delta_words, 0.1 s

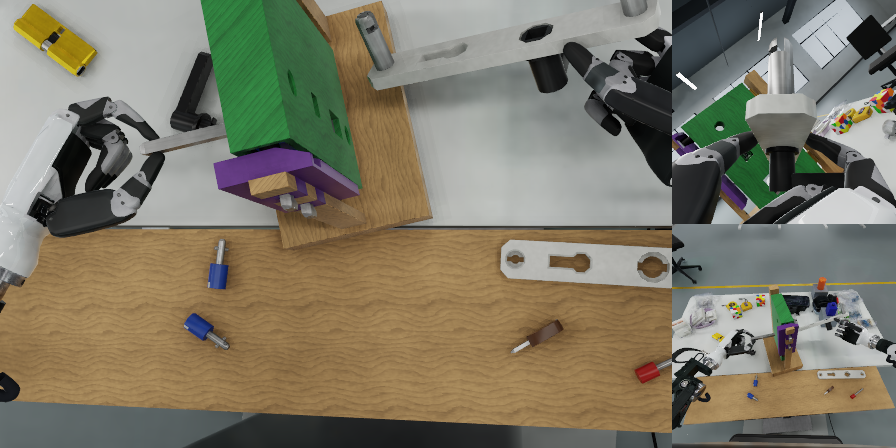R 50 629 191, -83 -25 49, 21 68 71, 37, tips -3 106 205, -4 164 211, -13 120 143, -34 125 144, -52 130 146. L -281 633 120, 98 11 18, -18 -1 98, 9, tips 11 121 203, 12 151 207, 20 119 144, 41 125 145, 59 131 146. Camera 859, -21 97 8, 98 21 0

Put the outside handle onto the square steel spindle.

R left 10 up 3 near 1 tipaway 4 ccw 5 tipright 7 close 37t500499500 L right 0 close 9t500499500i500501500m500500500
